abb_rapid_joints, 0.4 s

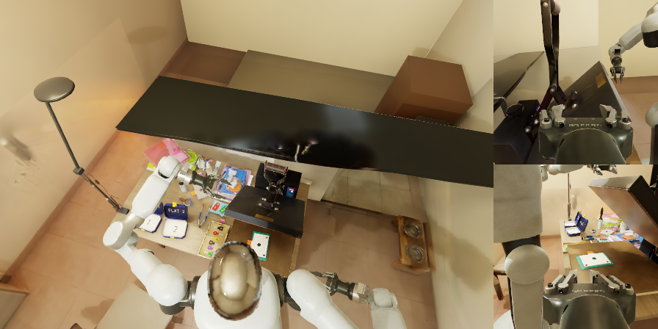R joints 3 -52 -85 117 55 39 -70, 89 -325 273, 42 80 -42, 89 -46 1, 23. L joints 1 -38 25 -86 -54 14 82, 436 44 443, -25 -92 -32, -96 28 -8, 71. Camera -101 -20 1455, 56 -2 -83, -2 -100 1
T_ROB_R: MoveAbsJ [2.7,-51.7,-85.4,116.9,54.7,38.5,-70.3], vmax, fine, tool0;
T_ROB_R: g_MoveTo 23.2;
T_ROB_L: MoveAbsJ [1.5,-37.6,25.2,-85.5,-53.5,13.6,81.8], vmax, fine, tool0;
T_ROB_L: g_MoveTo 71.0;

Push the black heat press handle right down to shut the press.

T_ROB_R: MoveAbsJ [6.3,-53.0,-85.7,117.0,54.1,35.9,-72.5], vmax, fine, tool0;
T_ROB_R: g_MoveTo 23.9;
T_ROB_L: MoveAbsJ [-2.8,-42.0,24.5,-83.1,-54.6,16.9,81.6], vmax, fine, tool0;
T_ROB_L: g_MoveTo 71.9;
